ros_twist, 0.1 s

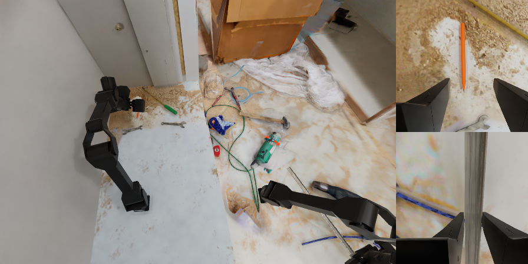R -242 -577 92, 3 2 -100, -39 92 1, 16. L 467 344 192, 48 -10 -87, -16 -99 2, 46. Camera -97 18 951, 46 -1 -89, -6 -100 -2

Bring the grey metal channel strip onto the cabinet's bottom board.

right_twist: {linear: {x: -0.001, y: -0.001, z: 0.023}, angular: {x: 0.01, y: -0.03, z: 0.01}}
right_gripper: {position: 0.000}
left_twist: {linear: {x: 0.000, y: 0.000, z: 0.000}, angular: {x: 0.00, y: 0.00, z: 0.00}}
left_gripper: {position: 0.047}
